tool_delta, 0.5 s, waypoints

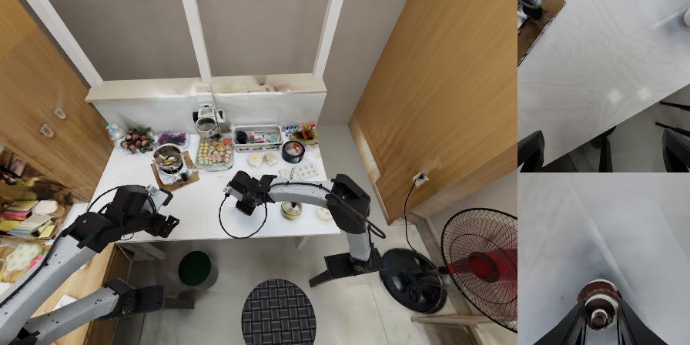R -66 798 358, -36 92 18, 44 0 90, 25. L -313 680 264, 22 86 46, 90 1 -44, 88. Camera 861, 0 84 54, 100 0 0

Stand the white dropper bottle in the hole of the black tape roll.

R516500477500506500495 L500500500500500500501
